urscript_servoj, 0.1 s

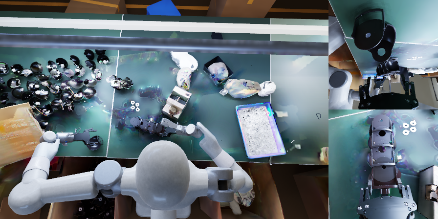R joints 3 35 -38 -117 2 41 43, 289 14 89, 16 69 -70, 97 -24 -1, 59. L joints -64 99 105 -80 132 33 68, 221 441 140, 15 -70 -70, 97 23 -3, 70. Camera 62 5 1277, 29 1 -96, 3 -100 0
servoj([0.0493, 0.6179, -0.6673, -2.0393, 0.0353, 0.7198, 0.7420]) # right
rq_move(42) # right
servoj([-1.1102, 1.7321, 1.8287, -1.4008, 2.2973, 0.5796, 1.1931]) # left
rq_move(1) # left

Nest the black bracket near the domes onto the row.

rq_move(188) # right
servoj([-1.0617, 1.7561, 1.9336, -1.2573, 2.2173, 0.7155, 1.1586]) # left
rq_move(0) # left
